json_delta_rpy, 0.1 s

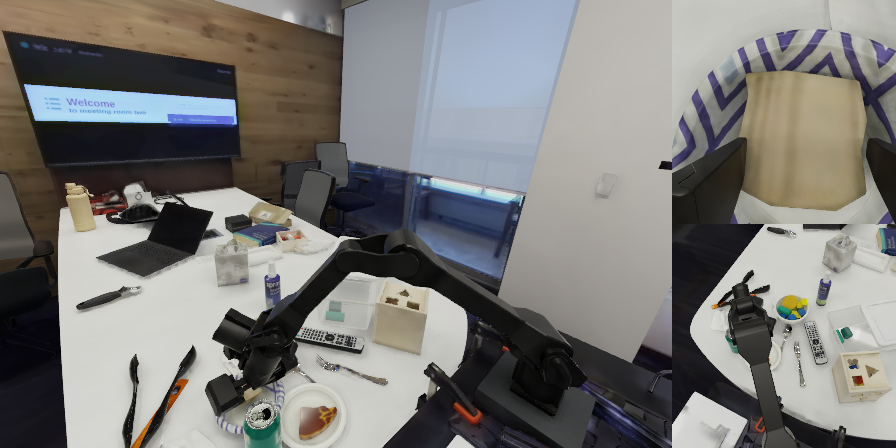R 429 331 49, 41 13 -90, 9 -99 -10, 55. Camera -33 505 612, 70 -63 -34, -66 -75 4

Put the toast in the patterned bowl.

{"arm": {"position": {"x": 1.2, "y": 0.0, "z": -0.5}, "rotation": {"roll": 0.0, "pitch": -0.5, "yaw": -0.1}, "grip": 0.51}}
